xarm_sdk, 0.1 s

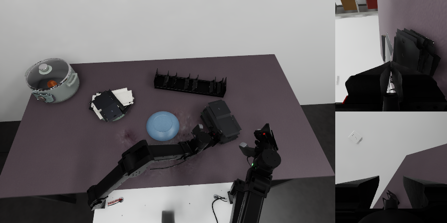R 224 -433 275, 88 -47 -5, -34 -55 -76, 44. L 281 -286 96, 47 -82 -32, -7 32 -94, 1. Camera -97 -3 986, 51 -1 -86, -3 -100 -1
right.set_servo_cartesian([224.1, -432.8, 274.6, -94.1, -40.0, -115.4])
right.set_gripper_position(350)
left.set_servo_cartesian([280.8, -286.1, 96.1, -108.6, 5.1, -152.1])
left.set_gripper_position(6)

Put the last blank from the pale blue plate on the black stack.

right.set_servo_cartesian([223.9, -432.8, 274.7, -94.1, -40.1, -115.4])
right.set_gripper_position(352)
left.set_servo_cartesian([283.4, -283.9, 84.4, -108.8, 5.4, -151.1])
left.set_gripper_position(0)
